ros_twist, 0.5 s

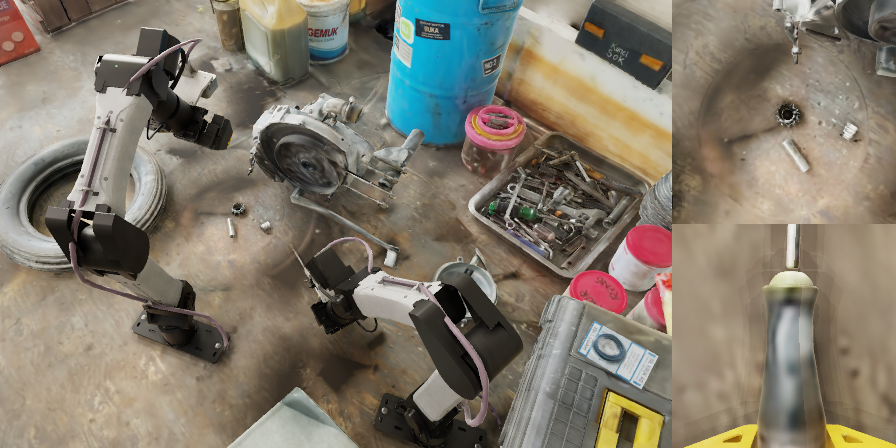R 144 -17 25, 20 27 -94, 79 -62 -1, 20. L 278 312 312, 48 0 -88, 0 -100 0, 94. Camera -291 -192 983, 55 21 -80, 36 -93 0

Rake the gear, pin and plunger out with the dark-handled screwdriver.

right_twist: {linear: {x: 0.000, y: -0.002, z: 0.000}, angular: {x: 0.00, y: 0.00, z: 0.00}}
right_gripper: {position: 0.000}
left_twist: {linear: {x: 0.000, y: 0.000, z: 0.000}, angular: {x: 0.00, y: 0.00, z: 0.00}}
left_gripper: {position: 0.094}
